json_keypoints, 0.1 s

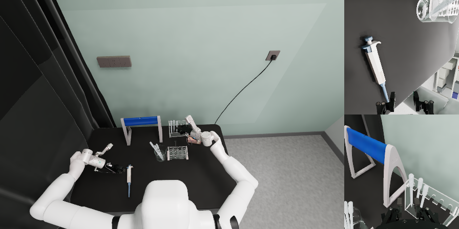R 637 -87 256, 66 65 -36, 70 -71 0, 23. L 358 325 142, -5 -70 -71, -2 -71 71, 35. Camera -87 -31 1228, 66 0 -75, -2 -100 -1
{"right": {"points": [556.9, -165.2, 299.0, 621.7, -71.5, 255.7, 651.7, -101.8, 255.8]}, "left": {"points": [364.7, 409.4, 226.7, 357.7, 305.5, 161.1, 358.5, 344.3, 122.4]}}

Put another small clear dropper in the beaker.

{"right": {"points": [600.5, -178.2, 270.9, 666.0, -83.8, 230.0, 696.4, -115.1, 229.8]}, "left": {"points": [364.8, 409.5, 226.8, 357.8, 305.2, 161.6, 358.6, 344.8, 122.1]}}
